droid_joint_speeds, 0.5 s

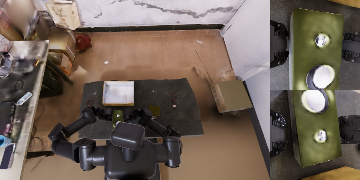R joints -15 -22 53 -105 17 47 52, 289 48 43, -3 56 -83, 100 -6 -7, 0. L joints -29 61 -65 -110 9 35 -48, 289 203 48, -9 -38 -92, -99 -4 11, 0. Camera 62 -24 1437, 35 -2 -94, -3 -100 1

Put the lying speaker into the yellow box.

[0.29, -0.22, 0.08, -0.21, 0.29, -0.41, -0.59, 1.00, 0.28, 0.22, 0.00, -0.41, -0.16, 0.07, 0.68, 1.00]
